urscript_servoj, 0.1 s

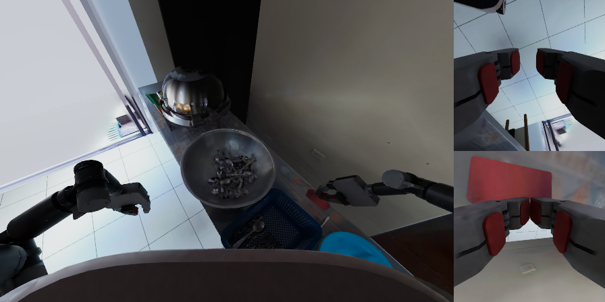R joints -75 41 -136 65 81 -35 37, 452 -535 13, 32 27 -91, 66 62 42, 14. L joints -101 -67 142 -121 -17 111 109, 330 416 111, 7 11 -99, -21 97 9, 33. Torso joints 208. Base. Head 0 50. Camera 78 0 872, 63 0 -77, 0 -100 0
servoj([-1.3062, 0.7150, -2.3817, 1.1336, 1.4076, -0.6104, 0.6536]) # right
rq_move(221) # right
servoj([-1.7628, -1.1611, 2.4843, -2.1063, -0.3005, 1.9313, 1.8939]) # left
rq_move(175) # left
set_torso([0.208])
set_base([0.000, 0.000, 0.0000])
set_head([-0.0003, 0.8783])

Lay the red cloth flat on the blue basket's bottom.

servoj([-1.2948, 0.7292, -2.3698, 1.1064, 1.4165, -0.6243, 0.6285]) # right
rq_move(220) # right
rq_move(183) # left
set_base([0.000, 0.000, 0.0001])
